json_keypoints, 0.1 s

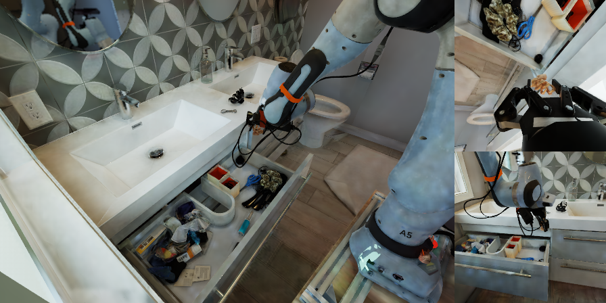R 578 -116 -35, 35 -8 -93, 71 68 21, 55. Camera 59 527 524, 57 -51 -64, -67 -75 0
{"arm": {"points": [535.7, -106.9, 77.0, 551.2, -141.8, -42.9, 604.5, -90.7, -27.1]}}

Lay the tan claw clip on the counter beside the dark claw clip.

{"arm": {"points": [548.2, -128.6, 135.8, 580.1, -147.2, 20.3, 594.9, -115.7, 24.6]}}
